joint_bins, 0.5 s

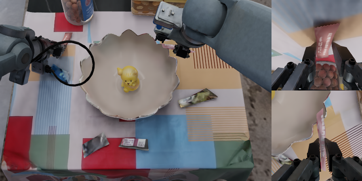R joints 80 76 -124 91 95 -35 -29, 580 -136 142, 33 2 -95, 89 -34 30, 10. L joints 125 51 -64 -87 56 -20 8, 666 222 11, 55 -21 -81, 35 94 0, 24. Camera 149 -1 868, 39 -2 -92, -1 -100 2

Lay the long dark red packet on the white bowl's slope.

116 159 127 106 82 160 77 1 128 128 128 128 128 128 128 0
